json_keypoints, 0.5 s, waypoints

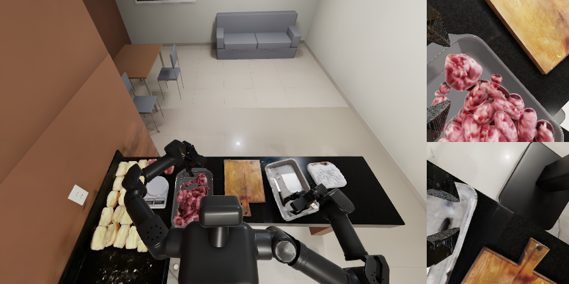R 231 -413 133, 0 26 -97, 85 50 13, 43. L 459 138 133, -17 -20 -97, -77 64 0, 82. Camera -96 -4 1180, 62 3 -79, 2 -100 -3
{"right": {"points": [230.8, -444.3, 248.7, 203.7, -429.3, 128.5, 257.7, -397.5, 136.9]}, "left": {"points": [479.1, 161.9, 248.4, 419.7, 170.9, 132.7, 497.9, 105.4, 132.4]}}

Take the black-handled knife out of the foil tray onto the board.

{"right": {"points": [288.3, -434.8, 226.6, 266.8, -450.1, 105.5, 291.3, -393.2, 109.9]}, "left": {"points": [478.9, 161.4, 248.4, 419.3, 170.7, 132.7, 498.0, 104.7, 132.4]}}
